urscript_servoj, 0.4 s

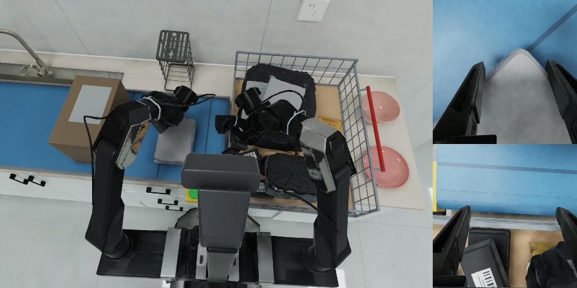R joints 39 117 -100 42 21 -49, 313 -7 174, -1 59 -81, 100 1 0, 72. L joints -28 121 -94 44 33 -73, 406 219 115, 35 36 -87, 75 -67 3, 54. Camera -41 2 936, 41 3 -91, 6 -100 0
servoj([0.6789, 2.0353, -1.7384, 0.7413, 0.3653, -0.8499]) # right
rq_move(81) # right
servoj([-0.4969, 2.1084, -1.6332, 0.7641, 0.5719, -1.2728]) # left
rq_move(126) # left

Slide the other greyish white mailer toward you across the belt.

servoj([0.6832, 2.0442, -1.7345, 0.7275, 0.3639, -0.8455]) # right
rq_move(80) # right
servoj([-0.5811, 2.0953, -1.6025, 0.8228, 0.5523, -1.3517]) # left
rq_move(137) # left
